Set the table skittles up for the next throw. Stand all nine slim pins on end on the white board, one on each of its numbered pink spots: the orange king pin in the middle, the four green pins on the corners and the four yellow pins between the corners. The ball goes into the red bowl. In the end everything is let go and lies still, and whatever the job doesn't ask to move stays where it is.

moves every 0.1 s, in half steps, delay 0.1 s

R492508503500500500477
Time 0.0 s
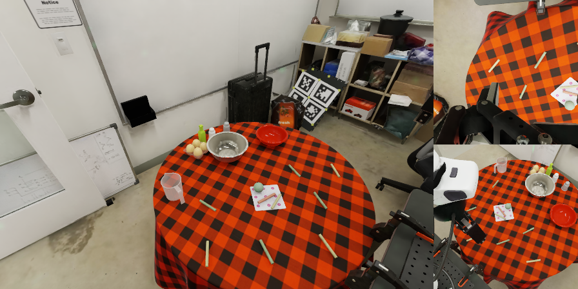C538 R620563353509598519422519440089e678494237

R487516506500500500477
R471534512500500500480
R456546519500500500490
R443560525
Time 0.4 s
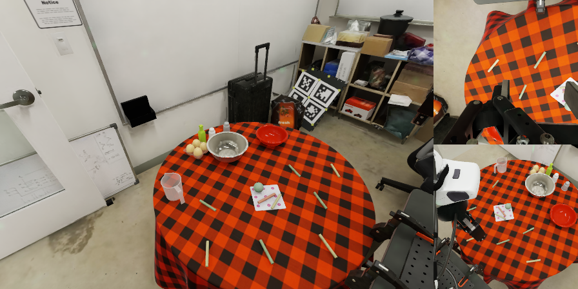C538 R619565354509598519423519439065e677492239

R437566527
R433570528
R431572528
R431570528496500503500
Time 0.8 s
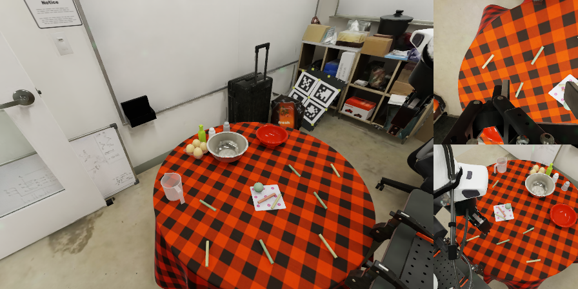C538 R611574357510598519423520439065e672486247

R431570528494500503500
R431568528492500503500
R430566531492500503500
R426566531490500503500
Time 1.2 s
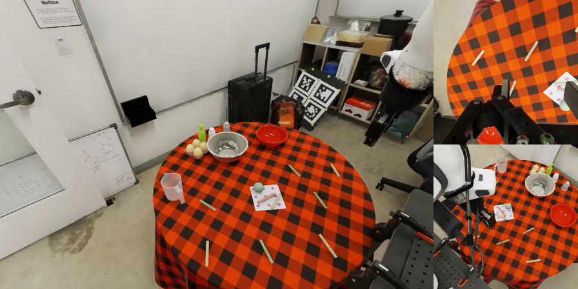C538 R603585361509598518424518438065e664479258

R424566533490500503500
R422566534490500503500
R422568534492500503500
R422568534493500505500
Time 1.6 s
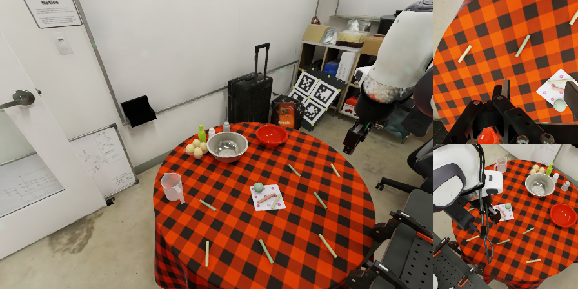C538 R594595364507599515424515437065e655475272

R424568533493500505500
R424568533491500505500
R424568533490500503500
R424568535492500503500
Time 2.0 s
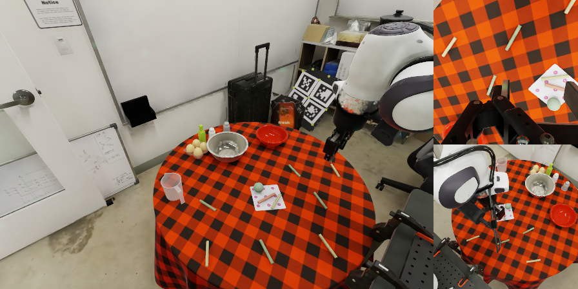C538 R586605368506599512425512435065e645474285

R422570536492500503500
R422570534493500505500
R422570534493500505500
R424570533493500505500
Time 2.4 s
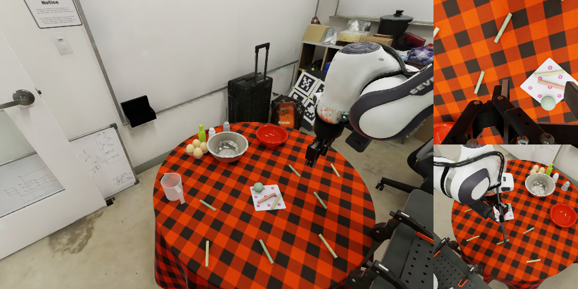C538 R577615372505600508426509434065e635476298

R424570535493500505500
R424570535493500505500
R424570535493498505500
R424572535493498505500
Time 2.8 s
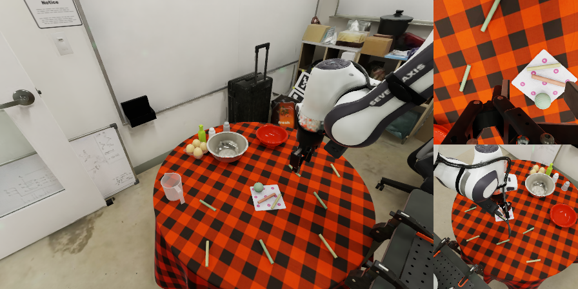C538 R568625376503600505426506433065e626482309

R424572535493498505500
R424572535495498505500
R424572535495496505500
R424572535497498505500
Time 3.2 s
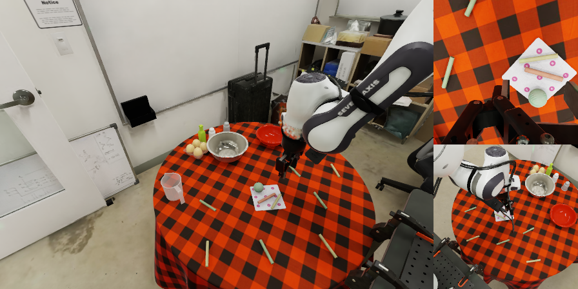C538 R559635379502600502426503432065e618489319

R426572535
R444552529
R450548528
R457542527
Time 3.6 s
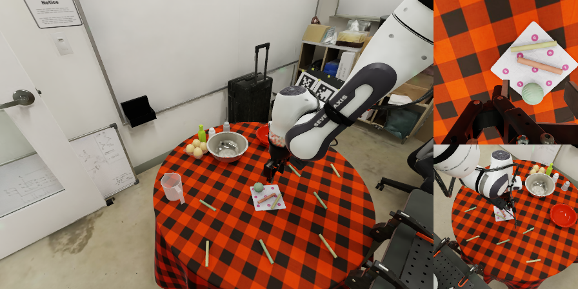C538 R551645383501600500428501431065e612498326

R459538526
R467532523
R471528522
R477524520
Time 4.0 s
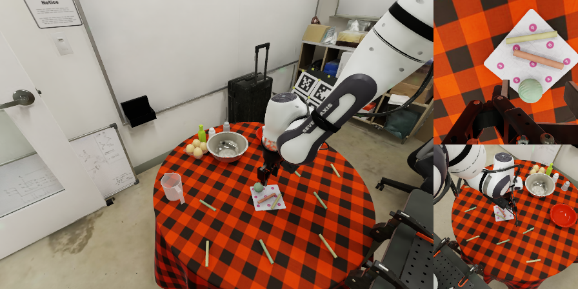C538 R547650384501600499428500431065e608503330

R479520519
R480518517
R482516517
R484516516
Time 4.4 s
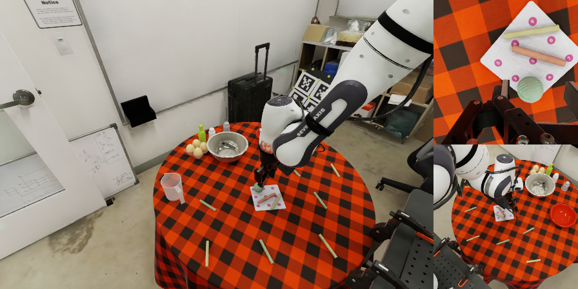C538 R545654386501600499428500431065e606506332

R486516516
R488510514
R490506514
R492500511
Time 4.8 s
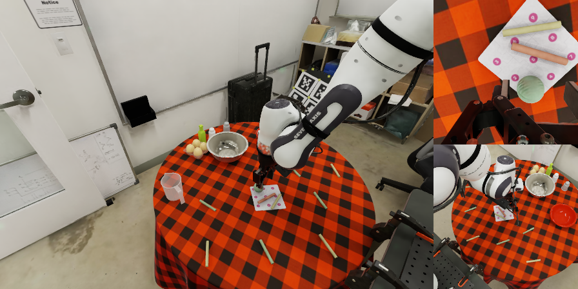C538 R544656386500600499428500431065e605508333

R492498511
R493498509
R493498509
R495498507
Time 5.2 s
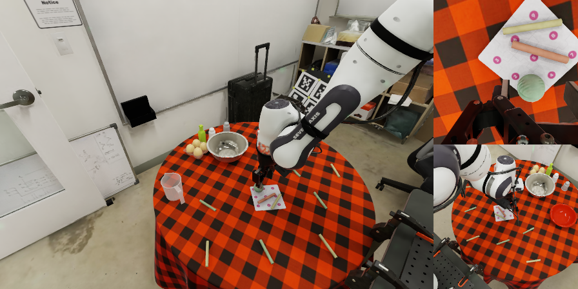C538 R543656387500600500427500431065e605508333

R497500505
hold
hold
hold
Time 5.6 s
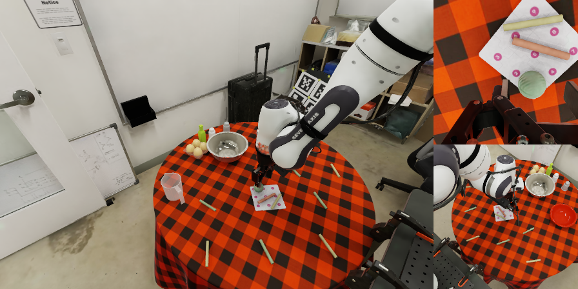C538 R543656388500600501427501432065e604509332

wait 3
R493516505
R485532510
R478550515
R473564520
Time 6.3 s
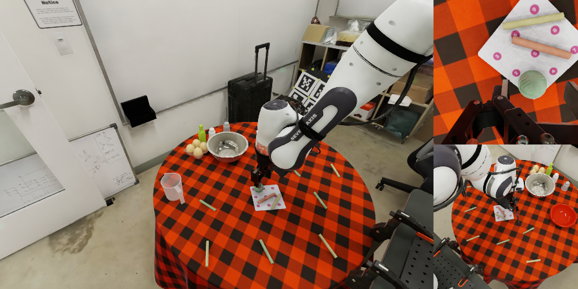C538 R542658388500600500427500432065e603511333

R476564518
R482562515
R487548510
R493534507
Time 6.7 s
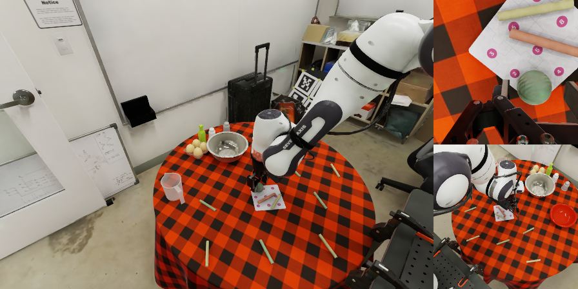C538 R539667390500600500427500432065e600518336

R495520507
R497510507
R497504505
hold
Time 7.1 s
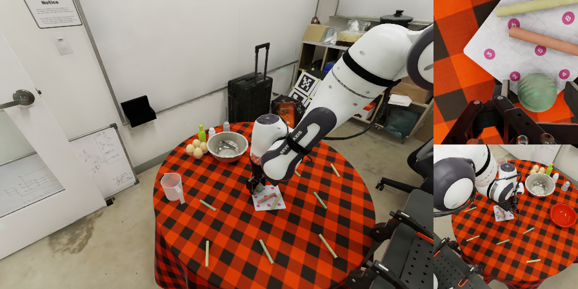C538 R539671390500600500427500432065e598521337

R498500502500498500460
R500498500500498500460
R500500500500500498460
R502500500500500498460
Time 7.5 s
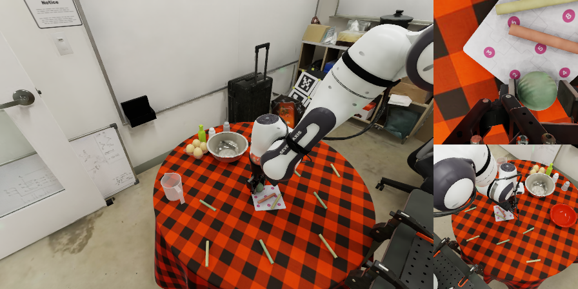C538 R538671391500600500427500432047e598522337

R502500500500500498460
R502500500498500498467
R502500500498500498468
R502500500498500498468
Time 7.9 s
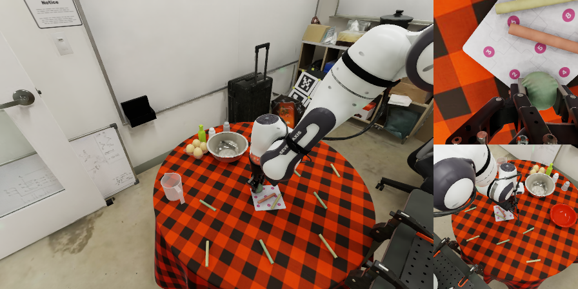C538 R538671391500600500427500432031e598522337

hold
hold
R504488501
R503476504
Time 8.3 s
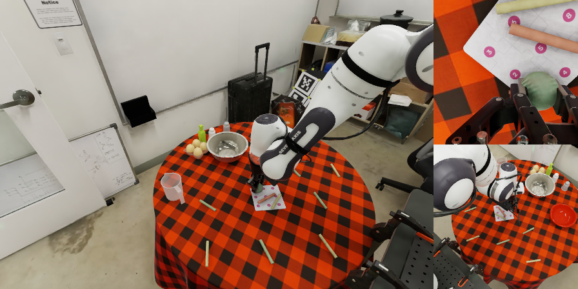C538 R538671391501600500427500432031e598522337

R509458517500500502490
R515440530
R523428545505504503490
R529420556507506505490
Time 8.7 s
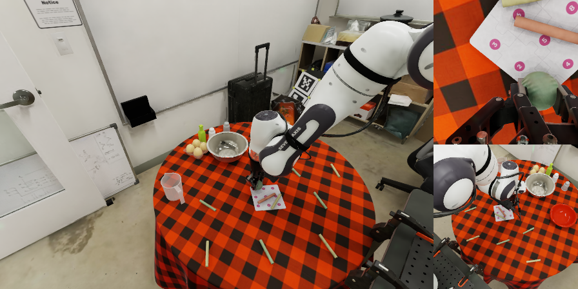C538 R538667394500600501426501432031e599521337

R533424562509508507490
R538432563509508509490
R540440563511510508490
R540446565512510510490
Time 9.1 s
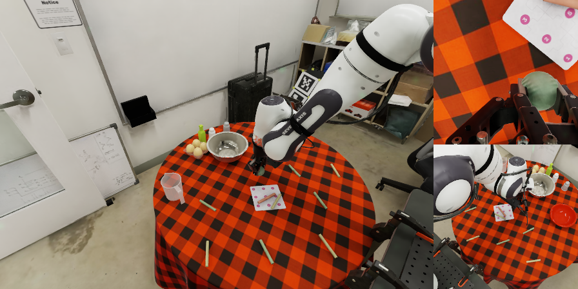C538 R542658406498600506423502436031e603516338

R536452567514510512490
R535454570514510512490
R533460574514510512490
R531462576514510514490
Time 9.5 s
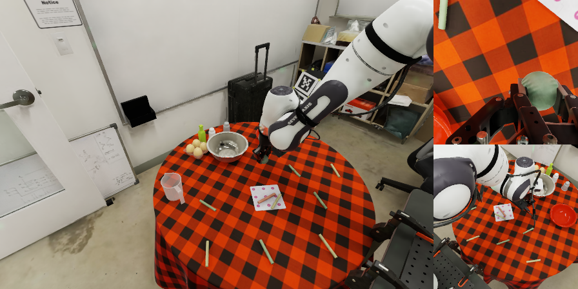C538 R547652417495599513419503441031e607515339

R530468580514510514490
R528472583514510514490
R529480585514510512490
R525488589514510512490
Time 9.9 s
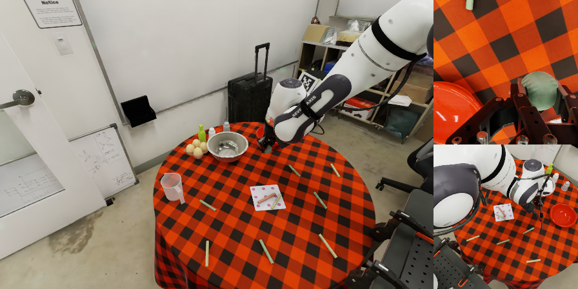C538 R552648429491598520415503447031e610515341

R524496592516510514490
R522504594516508514490
R524508595516508514490
R525508597516510514490
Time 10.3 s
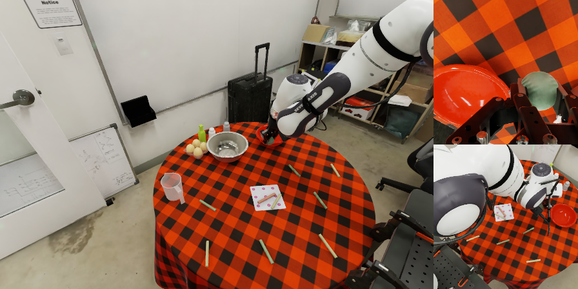C538 R557646442488596526412502453031e612518345

R523508600516510514490
R523508600518510512490
R521510600518508512490
R521512598518508512490
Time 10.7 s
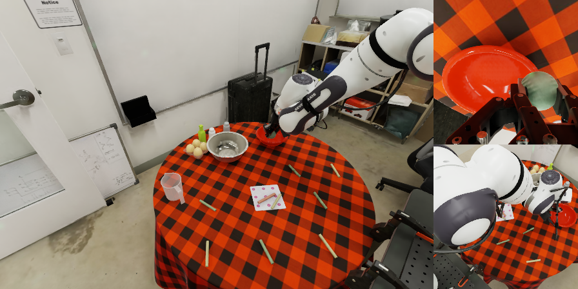C538 R562647455486593533409501458031e614524349

R513512573514506510490
R512514567512504510490
R509514561511504508490
R509514559511504508490
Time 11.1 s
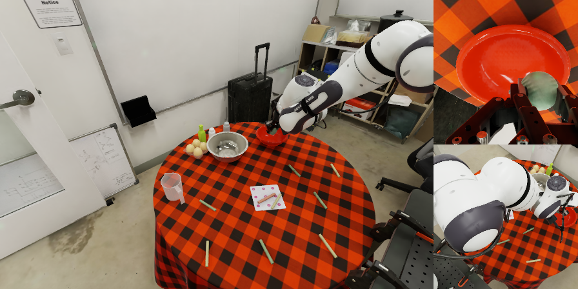C538 R565649465485591538407501463031e615531352

R506512552509502509490
R504514544509500507490
R503514536507500505490
R500514530507498505490
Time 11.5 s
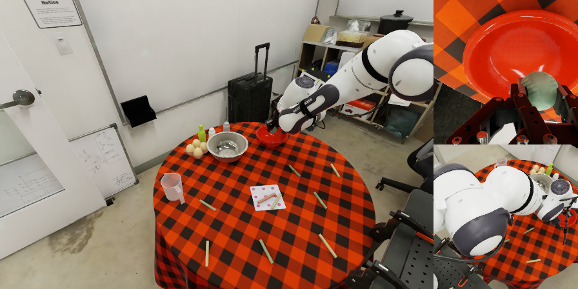C538 R567651471485590541406500465031e616536354

R500514528505498505490
R502512526505498505490
R503514522505498505490
R503516518503498506490
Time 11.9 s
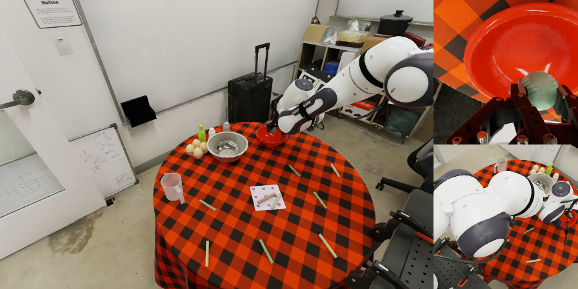C538 R567653473484589542406500465031e616540355

R500512512503498506490
R498506510503498506490
R497500508
R497498508
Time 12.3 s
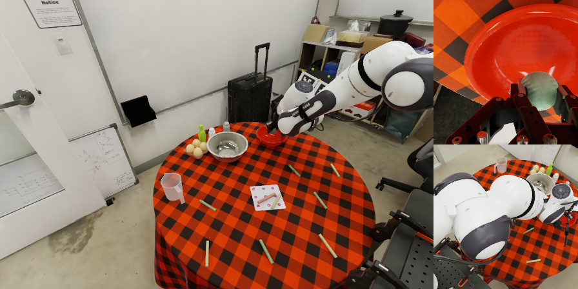C538 R568656474484589542406500465031e617542356

R497496508
R499498508
R501498506
R501500506
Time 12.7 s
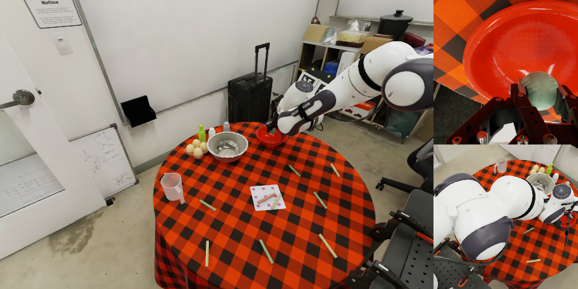C538 R567655475483589542407499464031e617543356

hold
hold
hold
hold
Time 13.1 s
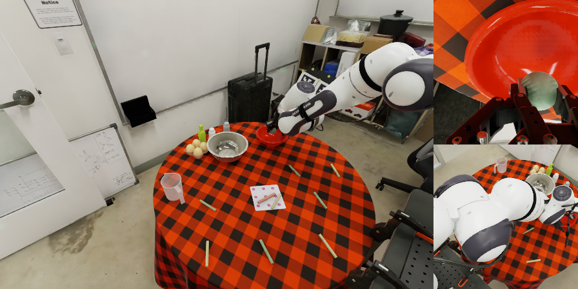C538 R568655475482588543407498464031e618543357

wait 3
R500514500
R500530502
R498546502
R497558507
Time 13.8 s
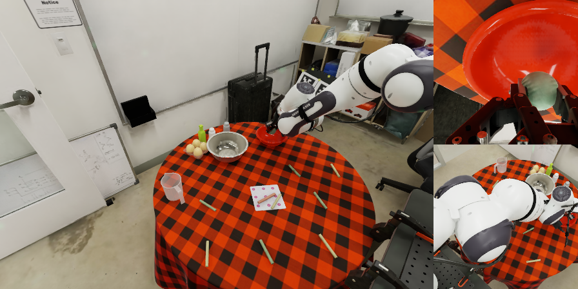C538 R567657475482588543407498464031e618545357

R497556507
R497550508
R497536508
R497522508
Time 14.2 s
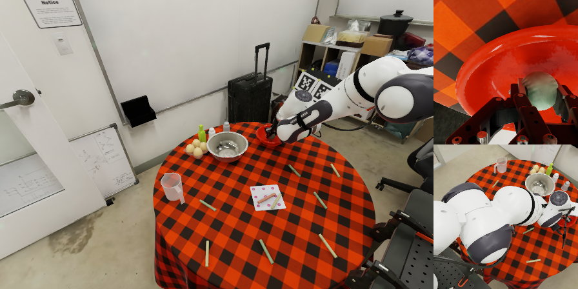C538 R568665475482589542407498464031e618551357

R497510508
R497504507
R497500507502500498518
R499500504502500498518
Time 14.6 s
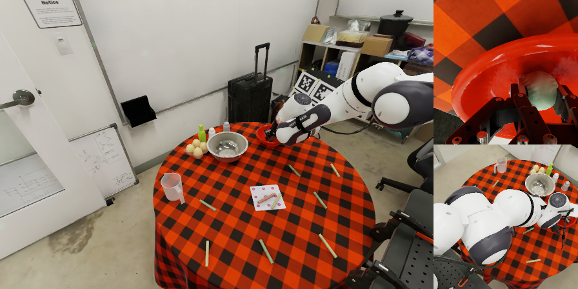C538 R567668476482588543407498464031e617555358

R498500502500500498518
R500502500500500498511
R501490496
R503480492
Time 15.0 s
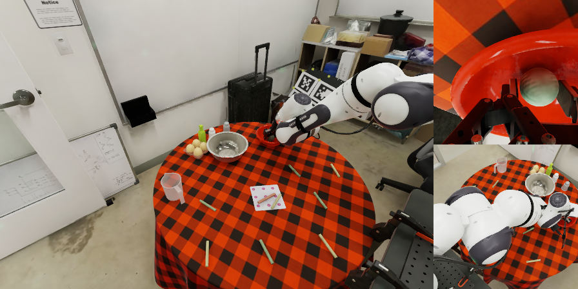C538 R567667476481588543407498464049e617555358

R505458481
R508436473499498496500
R509420452494490487500
R511410436491484479500
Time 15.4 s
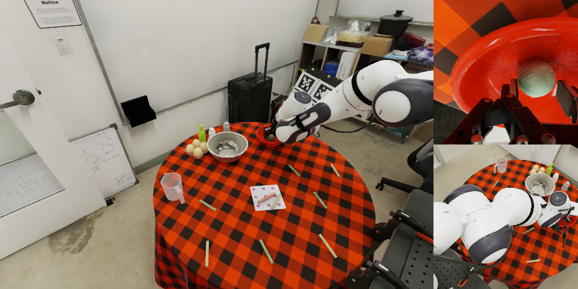C538 R566664476481588544407499463049e617552357

R509416414485476470500
R511426397482470460500
R511444385479466457500
R510456379479466455500
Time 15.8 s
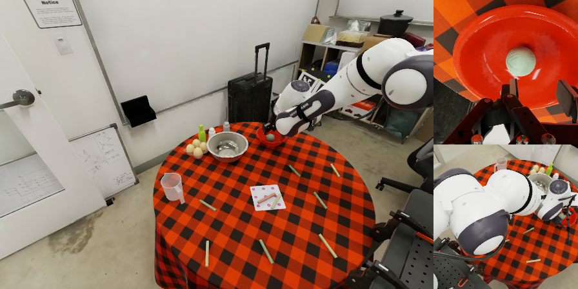C538 R564654470487591540413508452049e614539354

R510472379481466454490
R508482379481466454490
R509490383483464454493
R508492388483464454500
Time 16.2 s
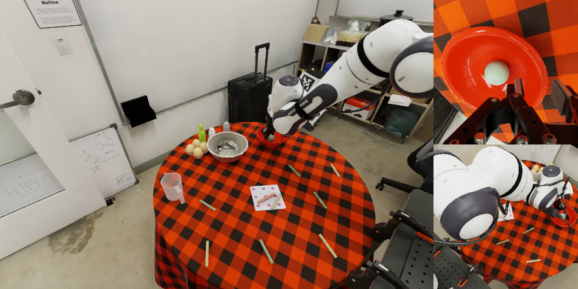C538 R560651455499595531426520436039e609529349

R508494392483464454500
R507492396483464454500
R507492398485464454500
R505490400487464453500
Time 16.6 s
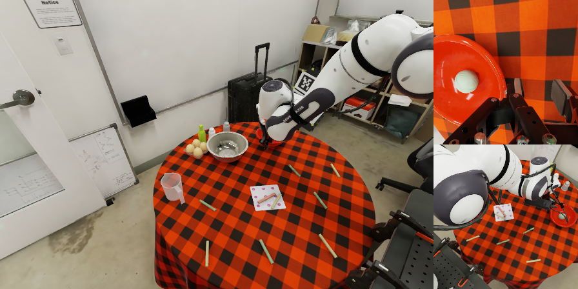C538 R557653441514596524445528421039e603526343

R506490402487464453500
R506490404487466455500
R507488408487466455500
R507488412487464455500
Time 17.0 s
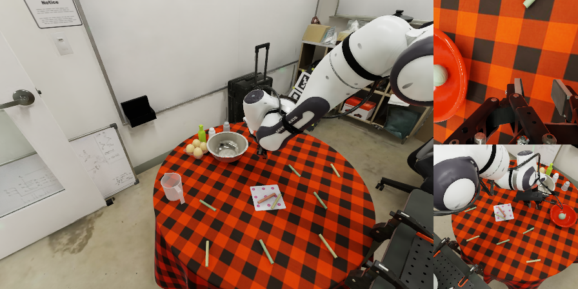C538 R553655427529593521468531410039e597525338

R506488414487464455500
R504490415489464455500
R500494415489464455500
R496498418489464455500
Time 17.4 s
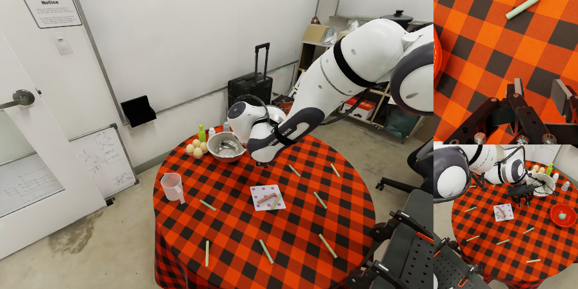C538 R550655414544587522492528404039e591526332

R494500420490464457500
R491502427490462457500
R490502431490462457500
R488502433490464457500
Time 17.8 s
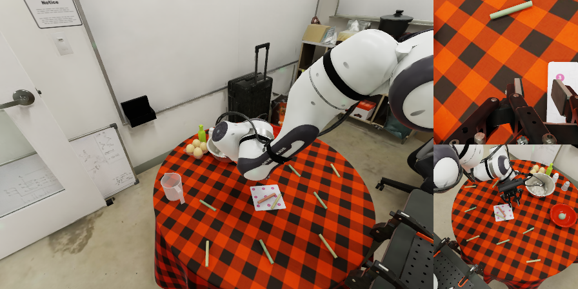C538 R547657399556579525516520403039e585528326

R486502433490464457500
R484504436492464457500
R490500461495474468500
R491502467498480476500
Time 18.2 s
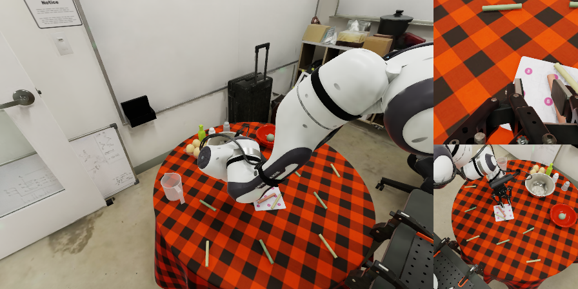C538 R544659387566569531536508407039e580532320

R494502475499484480500
R495500479499486482500
R495498482502488484500
R496500486504492487500
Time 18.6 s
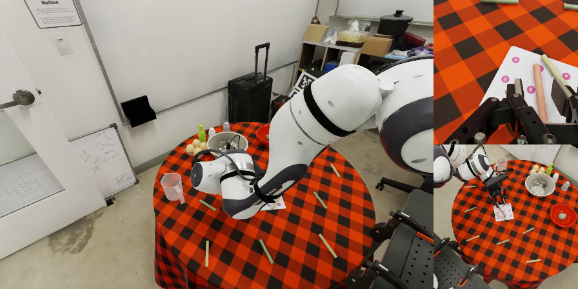C538 R542661380568564535544501410039e577536316

R499502492505494491500
R499502496505496493500
R502500498505496493500
R502500498505498493500
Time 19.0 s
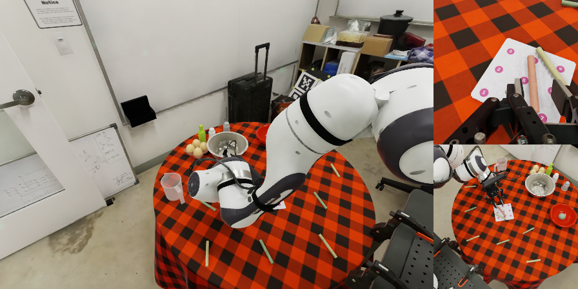C538 R541664377569563536547499412039e575539315

R502500500505498495500
R500502502505498495500
R503498506507498495500
R503494508507500495500
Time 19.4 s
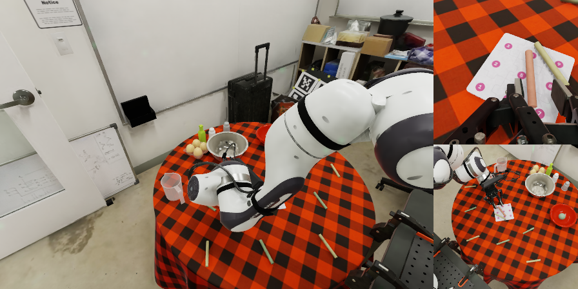C538 R541666376569562536547498412039e575540314

R503490508507500495500
R503486510508500497500
R503486508508500497500
R505486507506500497500
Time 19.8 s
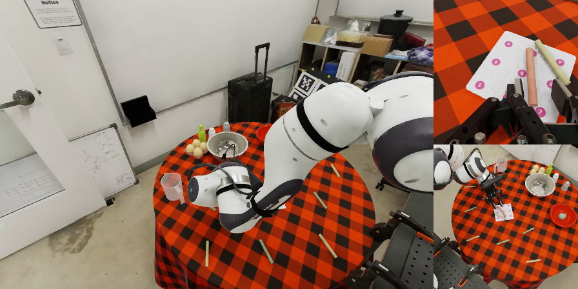C538 R541666376570562536547498412039e575541314

R503488506506500497500
R503492504
R502494500
hold
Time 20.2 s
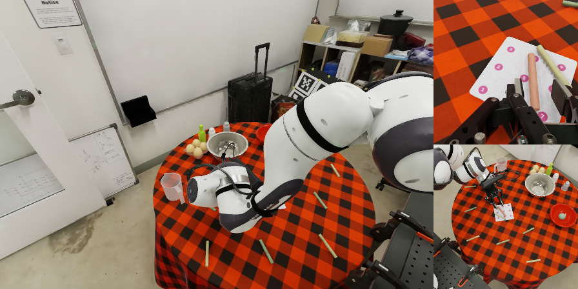C538 R541665377570560538548500412039e575541314

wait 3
R500504500
R500510502500498500500
R498512502
R498518502
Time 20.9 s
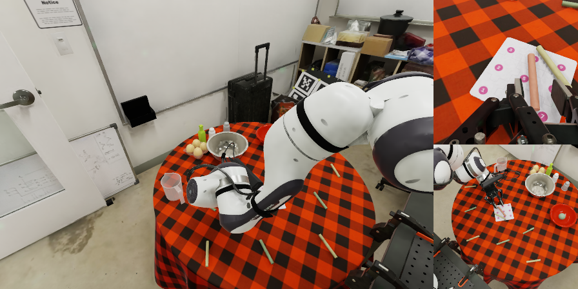C538 R541665377570560539548500412039e575542314

R496524503498496500500
R494524503
R492528503
R491530505
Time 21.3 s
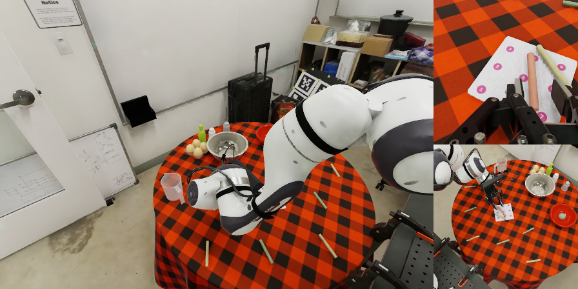C538 R542666377571559539548500413039e574542314

R491528505
R491526505
R491526505
R491526505
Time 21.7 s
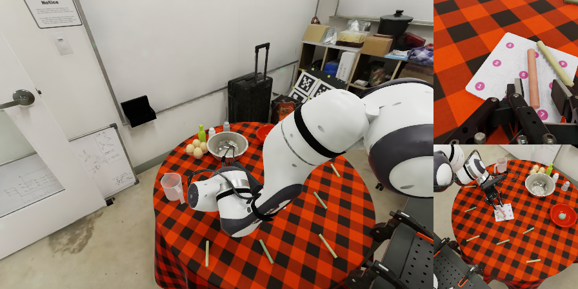C538 R542668377571559539549500413039e574544314

R491526505
R491528505
R491528505
R491528505
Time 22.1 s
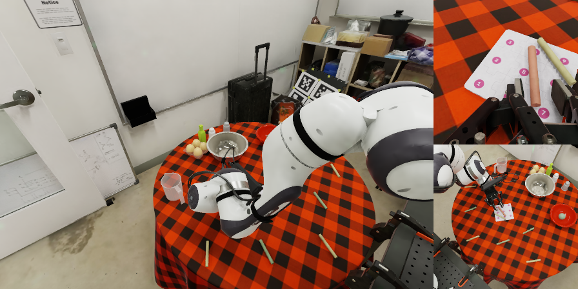C538 R542670377571559539549499413039e574546314

R500500500500500500500
hold
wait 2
R500500500500500500460
R500500500500500500460
